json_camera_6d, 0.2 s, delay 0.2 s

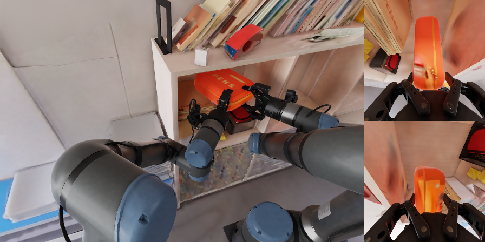R 246 -101 795, -66 -40 64, 11 79 61, 77. L 183 -85 776, 44 -61 65, 1 -73 -69, 86. Camera 993, 0 -72 -70
{"right": {"position": [0.246, -0.101, 0.795], "rotation": [0.743, -0.471, 0.475, 0.109, 0.786, 0.609], "gripper": 0.077}, "left": {"position": [0.183, -0.085, 0.776], "rotation": [-0.896, -0.311, 0.318, 0.008, -0.725, -0.689], "gripper": 0.086}}

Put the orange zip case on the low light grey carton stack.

{"right": {"position": [0.246, -0.101, 0.794], "rotation": [0.743, -0.473, 0.473, 0.109, 0.783, 0.612], "gripper": 0.060}, "left": {"position": [0.183, -0.083, 0.778], "rotation": [-0.894, -0.314, 0.320, 0.010, -0.727, -0.686], "gripper": 0.060}}
